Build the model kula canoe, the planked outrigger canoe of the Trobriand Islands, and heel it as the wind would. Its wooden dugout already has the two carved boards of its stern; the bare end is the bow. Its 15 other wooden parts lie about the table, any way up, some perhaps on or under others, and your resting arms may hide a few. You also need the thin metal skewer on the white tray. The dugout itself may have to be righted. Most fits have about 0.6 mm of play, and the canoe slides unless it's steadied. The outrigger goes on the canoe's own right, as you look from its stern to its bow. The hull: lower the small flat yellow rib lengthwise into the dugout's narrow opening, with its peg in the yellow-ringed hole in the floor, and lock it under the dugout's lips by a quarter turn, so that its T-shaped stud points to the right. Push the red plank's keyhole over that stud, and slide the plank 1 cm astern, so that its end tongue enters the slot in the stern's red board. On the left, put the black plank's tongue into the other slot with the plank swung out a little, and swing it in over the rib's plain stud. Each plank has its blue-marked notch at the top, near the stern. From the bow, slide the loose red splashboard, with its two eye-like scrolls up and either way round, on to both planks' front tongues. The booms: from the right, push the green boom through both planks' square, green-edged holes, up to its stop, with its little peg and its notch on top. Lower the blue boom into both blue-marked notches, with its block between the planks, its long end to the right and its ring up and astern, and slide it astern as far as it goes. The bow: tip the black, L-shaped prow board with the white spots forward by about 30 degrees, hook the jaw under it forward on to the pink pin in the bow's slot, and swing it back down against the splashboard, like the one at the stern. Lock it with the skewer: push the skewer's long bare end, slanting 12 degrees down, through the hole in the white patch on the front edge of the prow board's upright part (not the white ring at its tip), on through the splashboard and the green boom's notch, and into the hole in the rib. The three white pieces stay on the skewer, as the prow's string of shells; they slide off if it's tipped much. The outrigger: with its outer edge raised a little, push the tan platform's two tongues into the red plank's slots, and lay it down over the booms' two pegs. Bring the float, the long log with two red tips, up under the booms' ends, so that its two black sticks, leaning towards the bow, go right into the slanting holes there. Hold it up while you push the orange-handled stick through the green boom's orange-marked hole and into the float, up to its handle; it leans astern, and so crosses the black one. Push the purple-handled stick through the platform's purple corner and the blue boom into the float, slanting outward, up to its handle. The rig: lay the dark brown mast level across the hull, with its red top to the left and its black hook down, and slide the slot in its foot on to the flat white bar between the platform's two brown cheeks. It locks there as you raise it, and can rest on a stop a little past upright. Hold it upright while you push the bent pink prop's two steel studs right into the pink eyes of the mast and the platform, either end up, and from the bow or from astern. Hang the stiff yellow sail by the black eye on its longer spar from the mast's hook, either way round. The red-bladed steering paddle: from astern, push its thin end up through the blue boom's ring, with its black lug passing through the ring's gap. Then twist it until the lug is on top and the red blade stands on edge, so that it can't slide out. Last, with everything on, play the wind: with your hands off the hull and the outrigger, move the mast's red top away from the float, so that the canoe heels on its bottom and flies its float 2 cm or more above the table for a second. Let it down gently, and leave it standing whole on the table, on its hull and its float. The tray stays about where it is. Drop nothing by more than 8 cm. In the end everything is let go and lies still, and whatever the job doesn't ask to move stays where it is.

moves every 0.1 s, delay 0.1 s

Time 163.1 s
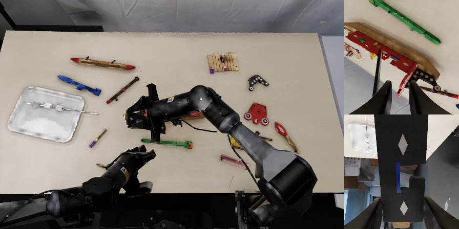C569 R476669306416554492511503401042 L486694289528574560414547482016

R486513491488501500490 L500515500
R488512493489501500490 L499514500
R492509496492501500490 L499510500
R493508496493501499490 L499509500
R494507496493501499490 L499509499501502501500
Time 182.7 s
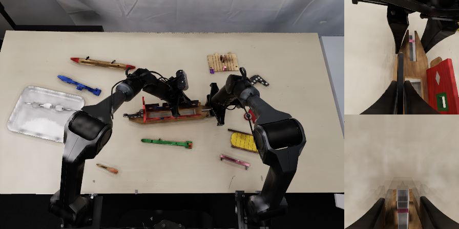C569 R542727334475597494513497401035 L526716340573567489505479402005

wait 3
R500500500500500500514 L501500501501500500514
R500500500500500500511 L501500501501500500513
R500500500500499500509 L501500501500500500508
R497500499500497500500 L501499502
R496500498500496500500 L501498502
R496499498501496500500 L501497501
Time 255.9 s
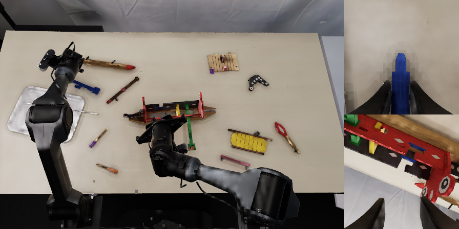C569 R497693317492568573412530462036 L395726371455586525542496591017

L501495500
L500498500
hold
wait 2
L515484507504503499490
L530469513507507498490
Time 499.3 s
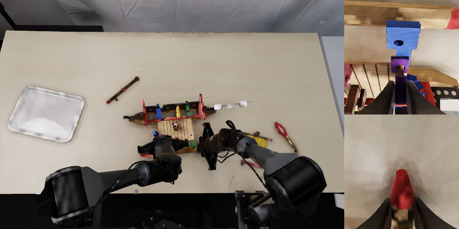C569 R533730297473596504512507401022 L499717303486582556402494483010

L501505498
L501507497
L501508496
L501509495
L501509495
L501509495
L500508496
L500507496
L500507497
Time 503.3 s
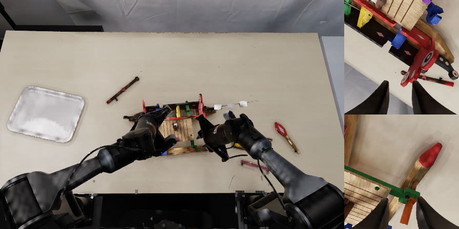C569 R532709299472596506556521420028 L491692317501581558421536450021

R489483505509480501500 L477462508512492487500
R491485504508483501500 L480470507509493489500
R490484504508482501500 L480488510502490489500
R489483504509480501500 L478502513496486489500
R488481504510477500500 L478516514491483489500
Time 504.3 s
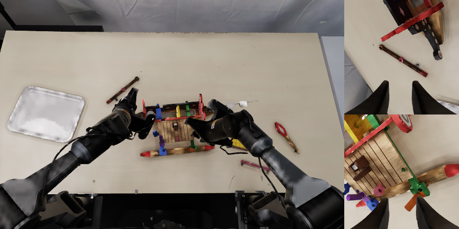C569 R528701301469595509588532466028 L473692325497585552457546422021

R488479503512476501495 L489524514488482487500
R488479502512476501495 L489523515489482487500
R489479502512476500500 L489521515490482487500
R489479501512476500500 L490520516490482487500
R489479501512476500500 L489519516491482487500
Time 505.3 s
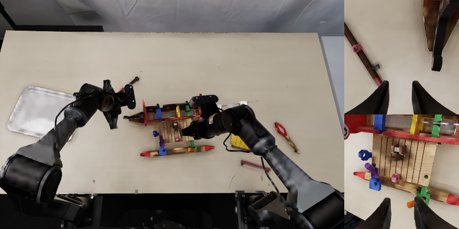C569 R524691303465593513590530532023 L459712335508597522519520404021

R490478500513476501500 L484514521496480486500
R490478500513476500500 L483513522496480487500
R491482499509483501500 L483512521497481488500
R493486499506491502500 L484510519499483489500
R494489499503496502500 L486508517500485491500
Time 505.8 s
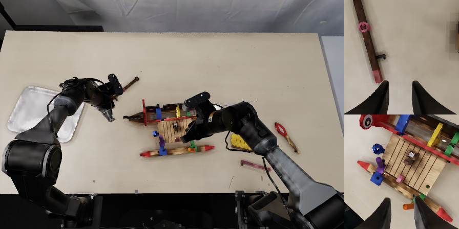C569 R522687303462592514578523559023 L451719341519597517548506412021

R494490499502497502500 L492503513501491494500
R494490499502498502500 L493502512501493495500
R494491500502498502500 L493501512501493496500
R496492500502498502500 L492502512501493496500
R498495500 L492502511501493496500
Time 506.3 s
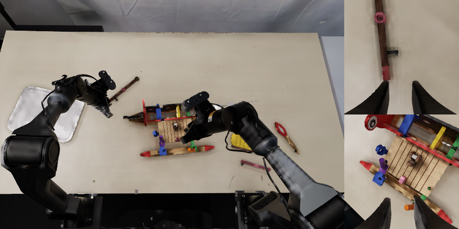C569 R521686303461591515576522561023 L447721344524595518559500419021

R499497500 L492502511501493496500
L493502511501494496500
L493502511502494497500
L495500509502496498500
L497499508502497499500
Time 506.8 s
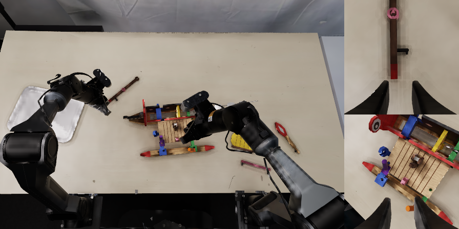C569 R521685303460590515575522562023 L444723346528594518565496425021

L498499506
L499499506
L498499506
L498499506
L499498505
L499499504
hold
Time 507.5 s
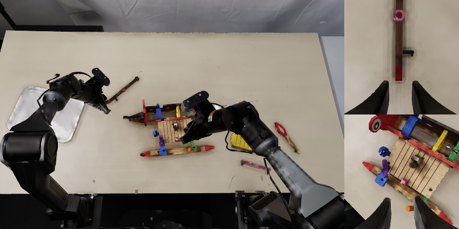C569 R521684303460590515575522562023 L444722347528594520567496426021

hold
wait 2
L504510503
L507519506
L506517505
L506516504
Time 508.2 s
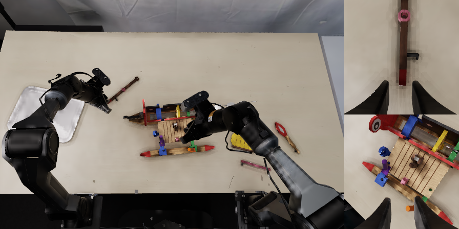C569 R521684303460590515575522562023 L443726349528594521568496427021

L507515504
L507514503
L507511502
L505506501
L504502500
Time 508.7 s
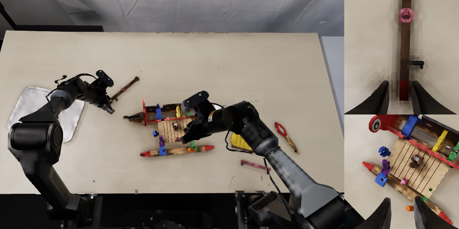C569 R521684303460590515575522562023 L445732351527594521568496427021

L503500499
L503500499
L504500499
L503500499
L503500499501501500479
L502500499500501500479
L501500499500501500493
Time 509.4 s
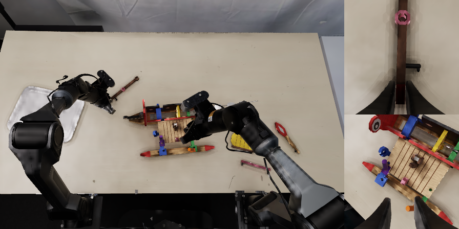C569 R521684303460590515575522562023 L446732351528594521567497426008

L500501498500500500493
L500501498500500500493
L500488498
L500476498
L500479498
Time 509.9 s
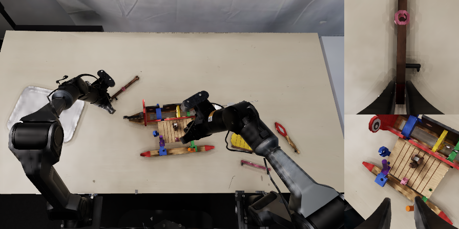C569 R521684303460590515575522562023 L446730351528593522567498426008

L500486498
L500493499
L499496499
L499496500
L499496500
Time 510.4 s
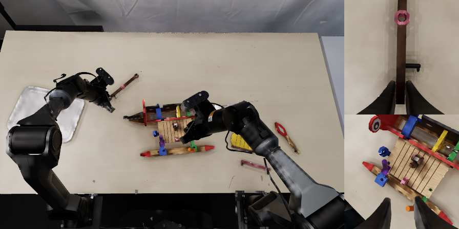C569 R521684303460590515575522562023 L446727351528593522568497426008

L499496501
L499497501
hold
hold
hold
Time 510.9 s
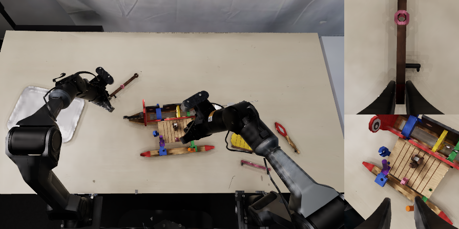C569 R521684303460590515575522562023 L446726351528594522567498426008

hold
L495499504505503506493
L489499507510505511493
L487497510514508515493
L487496512516509516493
L491493513517510515493
L494490513518511515493
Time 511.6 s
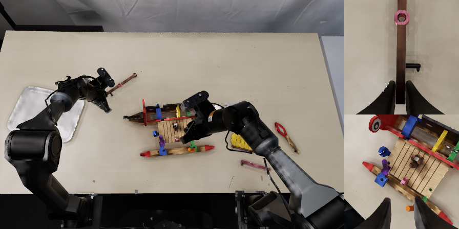C569 R521684303460590515575522562023 L442724354515593533558518421008

L499487513519512513493
L503485513519513512493
L508483512519514511493
L511481512519515510493
L516480510519516508493
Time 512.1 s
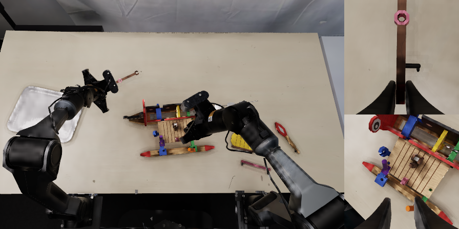C569 R521684303460590515575522562023 L443718358507585553538547420008

L520479508519517507493
L525479504518518506493
L528478502518519506493
L532478498517520504493
L534478496517520503493
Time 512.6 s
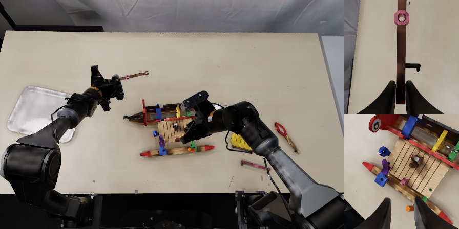C569 R521684303460590515575522562023 L451709360514571569514568428008

L537479491516521501493
L540480488516521500493
L541481483514522499493
L542481480513522498493
L530487484509516498493
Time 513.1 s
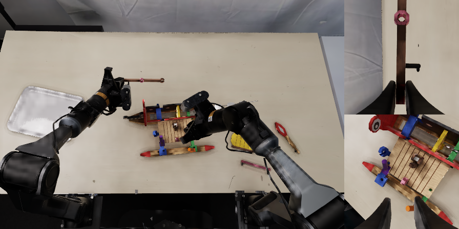C569 R521684303460590515575522562023 L466700356533556576493581442008

L530488481509516498493
L532488478508517497493
L528490479507515497493
L530490476507516497493
L531490471507517496493
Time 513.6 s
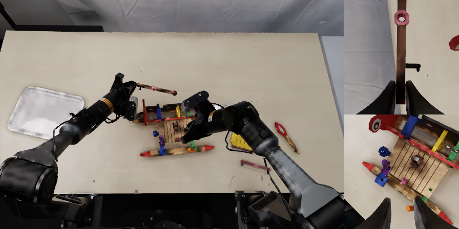C569 R521684303460590515575522562023 L478695348550548572482587455008

L528491473506516496493
L528491470505517496493
L529491467505518496493
L525493470504515496493
L524493467503516495493
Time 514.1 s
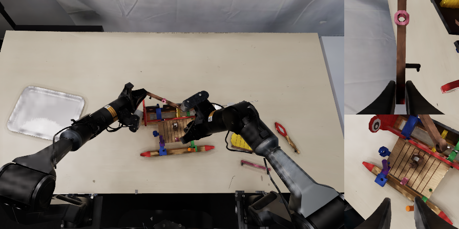C569 R521684303460590515575522562023 L488691337566541563476591467008

L525493463503517495493
L520495469502515496493
L521495466502515496493
L522495462502517495493
L519496467501514495493
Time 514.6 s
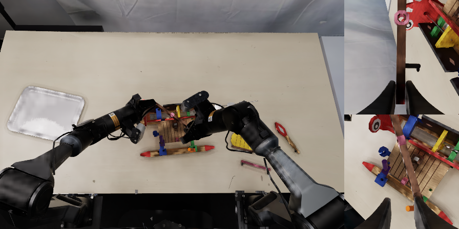C569 R521684303460590515575522562023 L496688325579536550473593476008

L519496467501514495493
L518497468500513495493
L518497469500513496493
L513498476500510497493
L514500485500507497493
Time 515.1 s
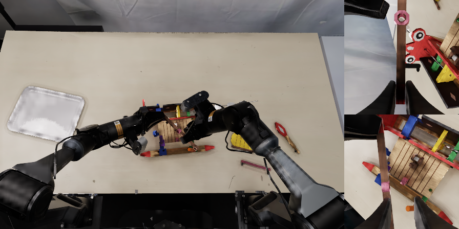C569 R521684303460590515575522562023 L503687314587532537473595483008

L515502492499504497493
L515504495499503498493
L513503499499502498493
L512502501
L511502502
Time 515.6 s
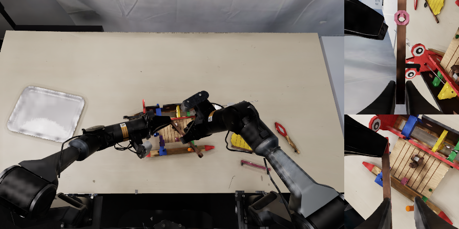C569 R521684303460590515575522562023 L508687310590531532473595485008

L510503502
L509504503
L507504503
L505503502
L503502502
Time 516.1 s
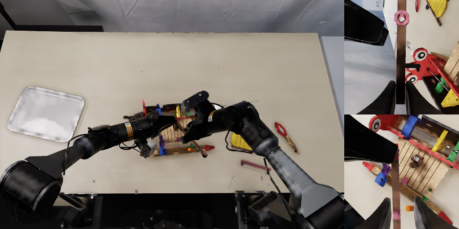C569 R521684303460590515575522562023 L511688311590530531473595485008

L502502502
L501502502
L501503501
L501503501
L501502501
hold
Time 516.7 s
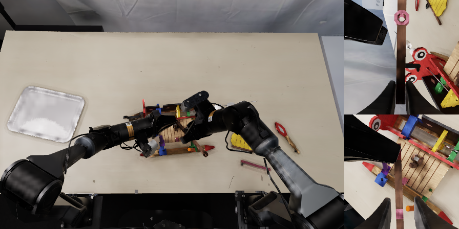C569 R521684303460590515575522562023 L511689311590531531473595484008

hold
hold
hold
R495505502501500501500
R490509505502499502500
R488512506502499503500
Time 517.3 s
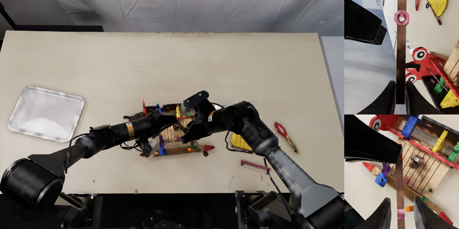C569 R520684304460590516575523562023 L512689311590530532474595484008

R489513505
R492514503
R493513502
R494514501
R494514501
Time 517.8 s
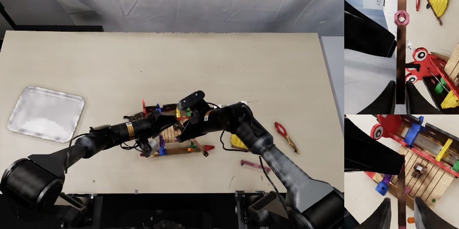C569 R517687306457589517574523563023 L512689311590530531474595484008

R495512501
R495512501
R495512500
R496511500
R497509499
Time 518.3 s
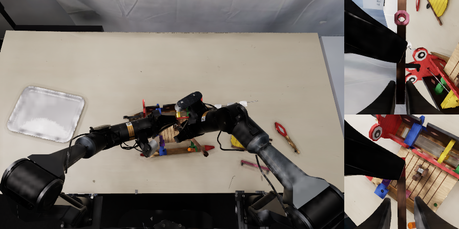C569 R516690306457589517574524563023 L512689311590530531474595484008

R498507499
R498506499
R498506499
R498506499
R499505500500500500476
R500503500500500500476
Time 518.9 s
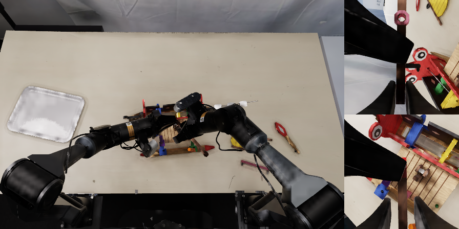C569 R515691306457589517574523563016 L512689311590530531474595484008

R500502500501500500491
R500501500500500500492
R500501500500500500492
R500500500500500500492
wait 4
L500499500500500499514
L500499500500500499514
